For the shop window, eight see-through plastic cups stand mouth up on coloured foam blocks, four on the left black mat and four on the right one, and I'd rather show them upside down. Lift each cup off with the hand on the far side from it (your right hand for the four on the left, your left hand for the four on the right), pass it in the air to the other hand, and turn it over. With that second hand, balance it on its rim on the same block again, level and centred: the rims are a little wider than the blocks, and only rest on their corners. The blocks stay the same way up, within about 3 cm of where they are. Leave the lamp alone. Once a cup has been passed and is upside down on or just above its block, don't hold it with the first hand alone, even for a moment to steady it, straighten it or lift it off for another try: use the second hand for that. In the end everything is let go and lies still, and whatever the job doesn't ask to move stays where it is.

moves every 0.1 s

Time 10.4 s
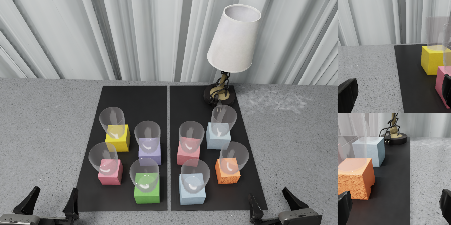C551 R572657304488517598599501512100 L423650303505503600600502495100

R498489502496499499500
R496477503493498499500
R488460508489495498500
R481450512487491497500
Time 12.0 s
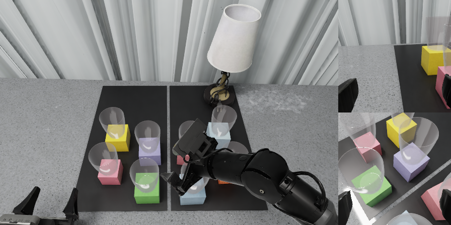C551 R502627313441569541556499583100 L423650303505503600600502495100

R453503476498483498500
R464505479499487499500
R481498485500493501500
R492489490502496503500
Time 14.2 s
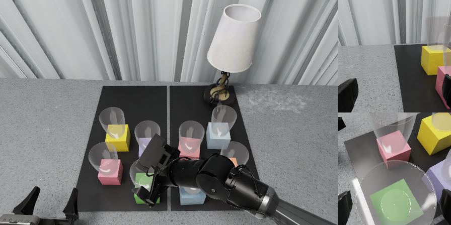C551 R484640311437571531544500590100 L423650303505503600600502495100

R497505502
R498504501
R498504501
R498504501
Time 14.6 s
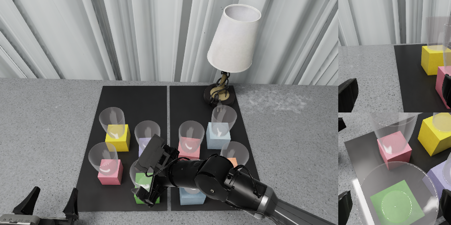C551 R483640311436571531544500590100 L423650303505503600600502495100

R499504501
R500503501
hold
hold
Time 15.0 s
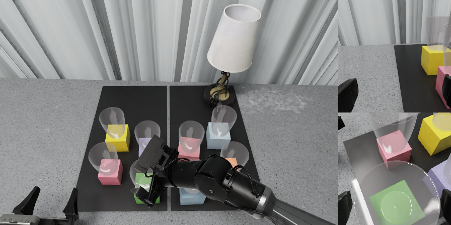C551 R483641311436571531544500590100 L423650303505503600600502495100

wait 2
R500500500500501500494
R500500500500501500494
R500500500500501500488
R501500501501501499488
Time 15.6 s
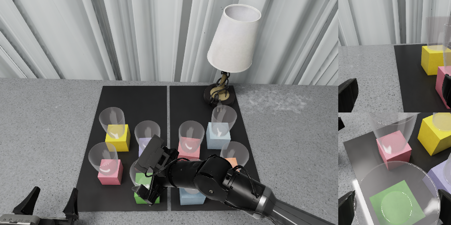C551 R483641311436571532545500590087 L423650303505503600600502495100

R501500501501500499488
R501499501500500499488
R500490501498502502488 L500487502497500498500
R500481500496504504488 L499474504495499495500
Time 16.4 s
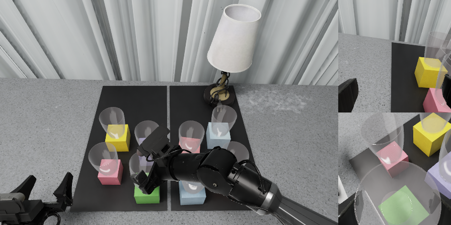C551 R484633313434568532559520578074 L424634308506519598598479499100

R511463510474526523504 L530447527483503461500
R512463511473527525500 L536454526483504460500
R514466512472528526500 L543461523483505459500
R515467513472528526500 L547465521483506459500
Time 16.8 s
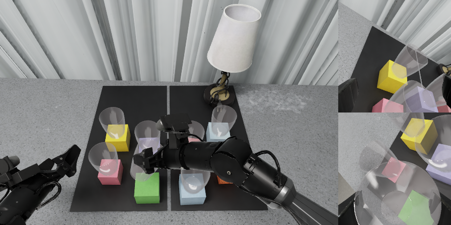C551 R487625317430562535570554545074 L435622317520533592579439505100

R517469515472527527500 L552466517482506460500
R518470516472527528500 L555467515482507460500
R519472517473526528500 L559467511480507460500
R520475518473526529500 L561466508480508460500
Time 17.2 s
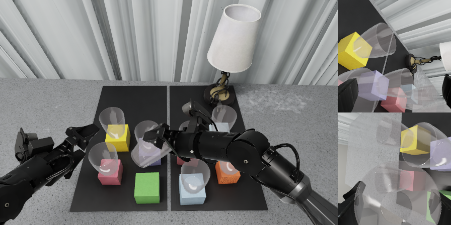C551 R493619323426554540560580502074 L452616323541541582547414519100

R522478520474527529500 L564465503478509460500
R524479521474527530500 L565466500477510461500
R524480521476525529500 L564466497478509464500
R523481520478523527500 L562467495479509466500
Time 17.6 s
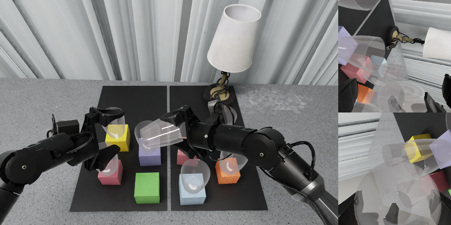C551 R501615330426546549530588463074 L471611327561541568516410540100

R520483517483519524500 L555472496483508473500
R518486514486516521500 L549476497487507478500
R512488509492510514500 L532477496493504485500
R506490504496505509500 L517476494498502489500
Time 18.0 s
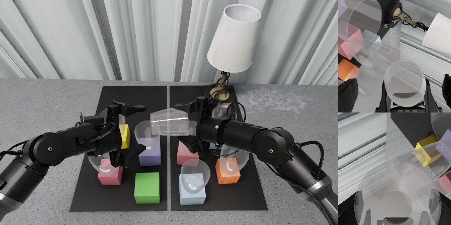C551 R506613334427542555508584447074 L484612329570540559503416554100

R502490501499502505500 L508475492501502491500
R501491500500501504500 L506474491502502492500
R501491500500501504500 L506475491502502493500
R501491500501501503500 L505476491502502493500
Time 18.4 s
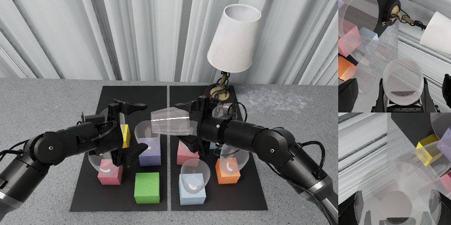C551 R506613334427541555506584446074 L485610329572538559501416554100

R501492500 L504480492502502494500
R500494500 L502486492501502496500
R500496500 L501491494
R500497501 L500495495
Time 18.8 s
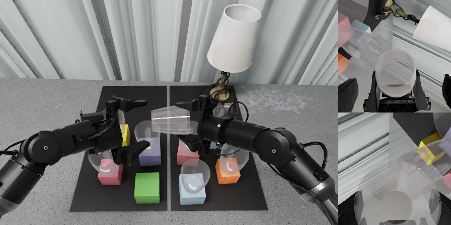C551 R506612334427539556504584446074 L485606327574534558497415553100

R500498501 L500499497
hold
hold
hold
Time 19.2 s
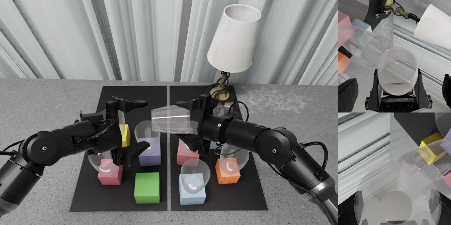C551 R506611334427539556504584446074 L486605327574534558498415553100

hold
hold
hold
L506504506500499499495
L513508512500499499495
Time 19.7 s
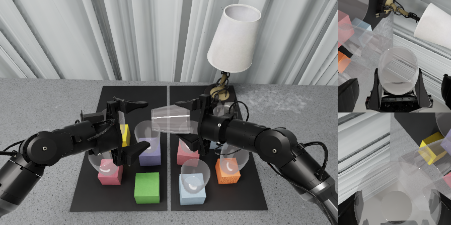C551 R506611334427539556504584446074 L486605327575534557498415552097

L519511518500499499492
L522515523500498499492
L519512521501498500492
L516509518501498500492
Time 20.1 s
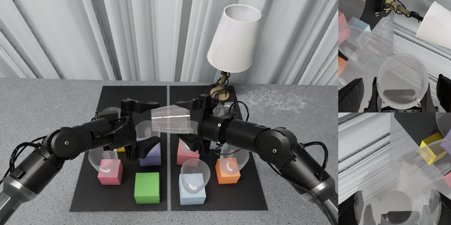C551 R506611334427539556504584446074 L493609332575534557498415553085

L509504512501498500492
L504502508501498500492
L501501506501498500492
L500501505501498500492
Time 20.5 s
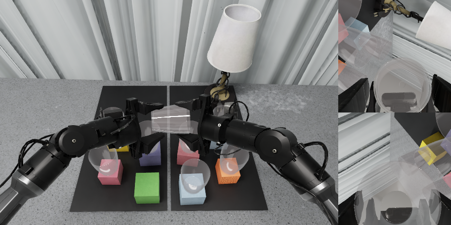C551 R506611334427539556504584446074 L495610333575533558498415552073

L500501505500499500492
L500501504500499500492
L500501503500499500492
L499501503500499500492
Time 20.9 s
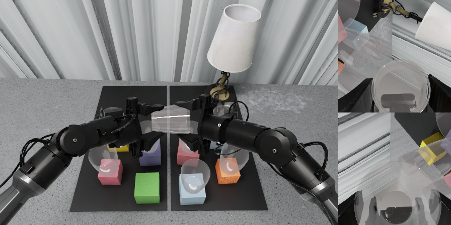C551 R506611334427539556504584446074 L495610334574533558497415552063

L499501502500499500492
L499501502500499500495
L499501502500499500495
L499501501500499500506
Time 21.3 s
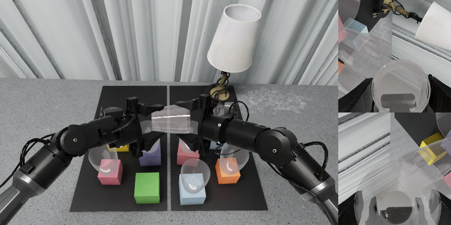C551 R506611334427539556504584446074 L495610334574533558497415552063

hold
hold
hold
R499500499499500501526
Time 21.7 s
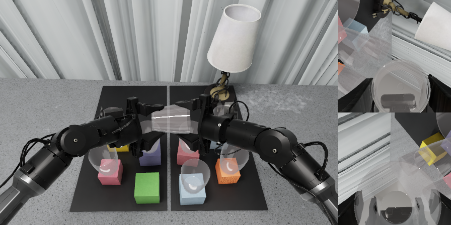C551 R506611334427539556504584447079 L495610334574533558497415552063

R499500499499500501526
R510496493499500500515
R520492486
R537491478500503498500 L502500494503504504500
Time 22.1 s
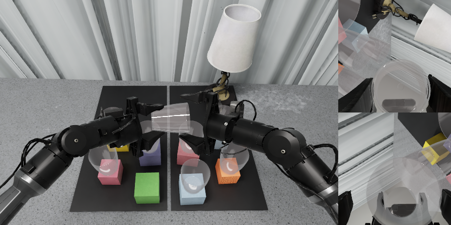C551 R511607333427537558501585447099 L495610334574533559496415552063

R547495471500504497500 L503499490506508508500
R561511474502511494500 L504498483511513514500
R570525478503518492500 L505497477515517518500
R570536486505522491500 L504496472520520522500
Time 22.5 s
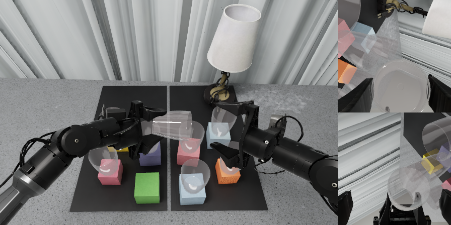C551 R531607324438535570496588453099 L496612331575538554515411543063

R568541493506524490500 L502496469523523525500
R557538498506521491500 L498497468526525528500
R549535500506519491500 L495498468527526530500
R530525503503512493500 L491501471528526531500
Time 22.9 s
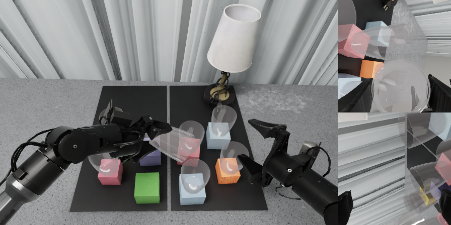C551 R549615320458531585493592462099 L496613322575550544550414513063

R516517506500506495500 L488504474528526531500
R507512507499502497500 L486507479528525531500
R504512507498501497500 L484508482528525531500
R502512506498501497500 L483511486529526531500
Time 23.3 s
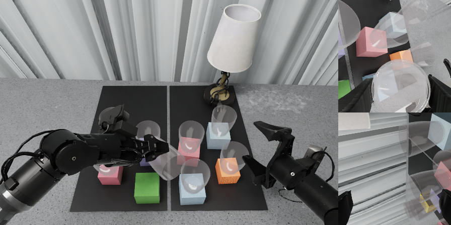C551 R552616321461530587493593464099 L492617315567563539574437475063

R502512506498501497500 L482513488529526532500
R502510506498501498500 L483519491528526532500
R500507504 L484525494526525532500
R500504502 L486530497523523529500
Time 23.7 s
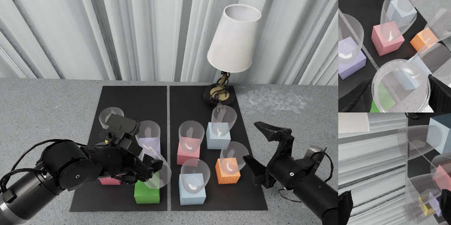C551 R552617321463531587494593464099 L488623312556573539576473441063

R500503501 L488532499521521525500
R500502501 L491531500517516518500
L495528502514511512500
L497515503510507507500
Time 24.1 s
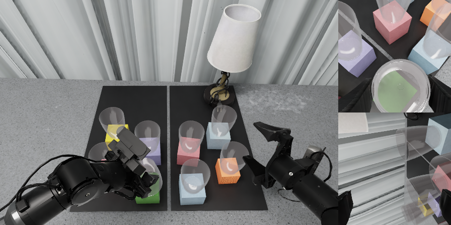C551 R552618321463531587494593464099 L486634310549577540569494428063

L498505504507504504500
L498498504506503503500
L498497504506503503500
L497497504505503503500
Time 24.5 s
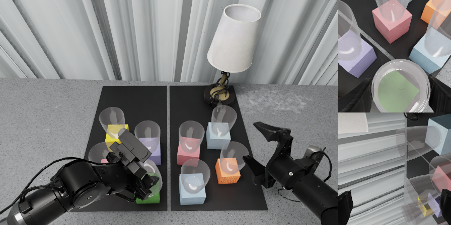C551 R552618321463532587494593464099 L486635310549577541568495427063

L497497504505503503500
L498498503504502502500
L498498503503501501500
hold
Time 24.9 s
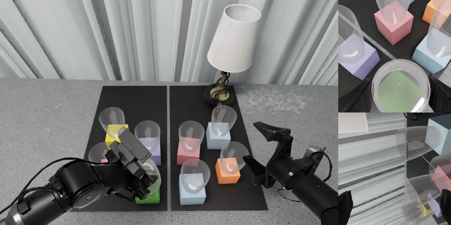C551 R552618321463532587494593464099 L486635311549576543566499425063

hold
hold
hold
L499504500
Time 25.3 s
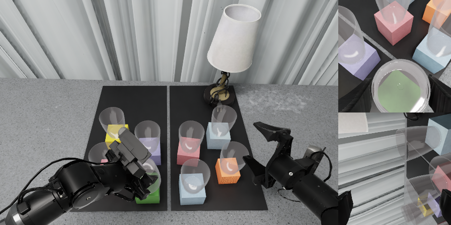C551 R552618321463532587494593464099 L485635311549576543566500425063

L498508499
L498511499
L499511500
L500509500
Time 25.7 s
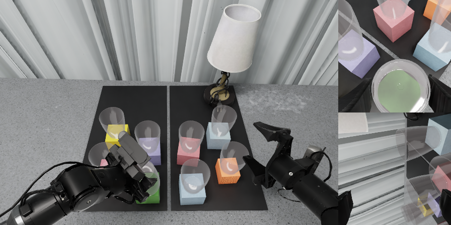C551 R552618321463532587494593464099 L485638310549576542566500425063

L500507500
L500505500
L500503501
hold
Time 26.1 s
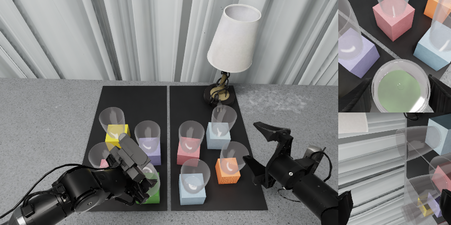C551 R552618321463532587494593464099 L485640310549576543566500425063

hold
hold
hold
L500501500499500501538
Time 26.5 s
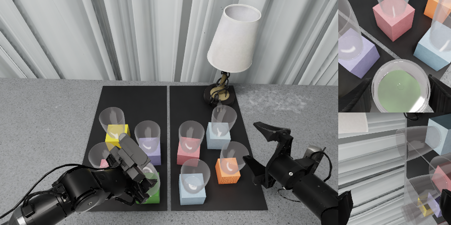C551 R552618321463532587494593464099 L485640310549576543566500425069

L500501500499500501538
L498491498499500501524
L495480495499500501505
L495465492500501500500
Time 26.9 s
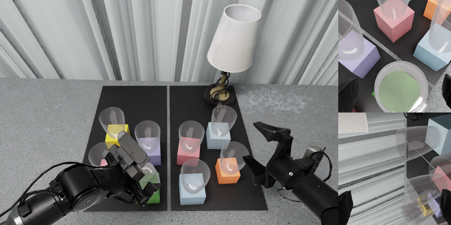C551 R552618321463532587494593464099 L484636310549576543566500425099

L496454489500502500500
L521458489501507498500
L545467489502512497500
L560487489502514497500
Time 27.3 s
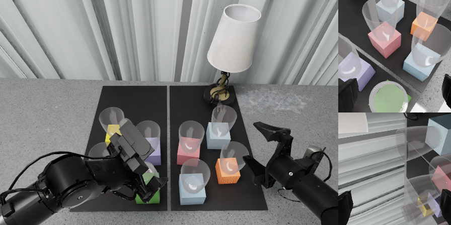C551 R552618321463532587494593464099 L492622308555572541560500420099

L564502490502514498500
L554512492502511497500
L543516495502508497500
L526510497502505497500
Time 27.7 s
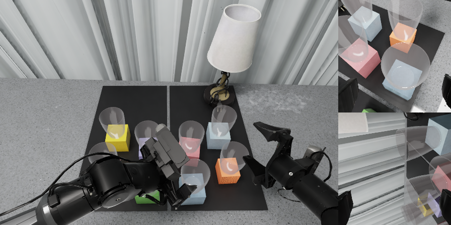C551 R552618321463532587494593464099 L509626306561571536550501413099

L513506498
L505502498
L502500498
L502500497
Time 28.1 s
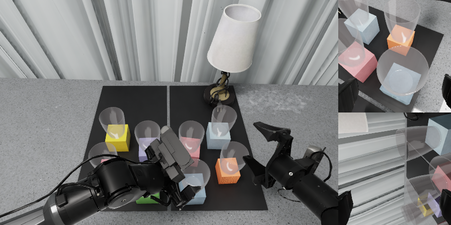C551 R552618321463532587494593464099 L510627306562570536549501413099

L502500497
L502499498
L501499499
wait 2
L507509502
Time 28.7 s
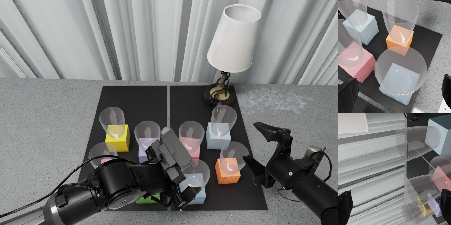C551 R552618321463532587494593464099 L511627306562570535548501412099

L513518505
L518527508
L519531510
L516526509
